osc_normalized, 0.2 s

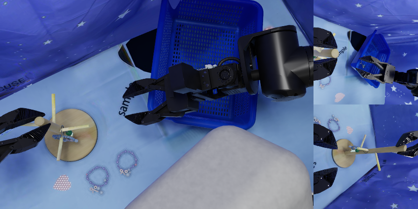R 335 12 173, 28 81 -52, 94 -33 0, 40. L 363 180 267, 10 -80 -59, -99 -11 -2, 19. Camera 158 26 1012, 18 -9 -98, -44 -90 0

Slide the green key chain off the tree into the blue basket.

[-0.022, 0.154, 0.035, 0.145, -0.053, -0.003, 0.12, 0.000, 0.000, 0.000, 0.000, 0.000, 0.000, 1.00]
